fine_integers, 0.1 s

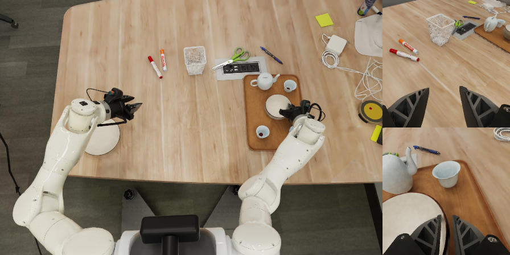R 575 -496 52, 77 -2 -64, -17 -97 -17, 11. L 555 159 193, 49 -60 -63, -70 -70 12, 40. Camera 32 -44 1266, 36 -1 -93, -4 -100 0
57537,-49635,5246,-27515,3495,-12863,1088,55485,15850,19298,23432,-8869,10314,3975

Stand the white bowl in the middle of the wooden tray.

57562,-49663,4952,-27507,3522,-12853,0,55485,15816,19306,23426,-8868,10320,4032
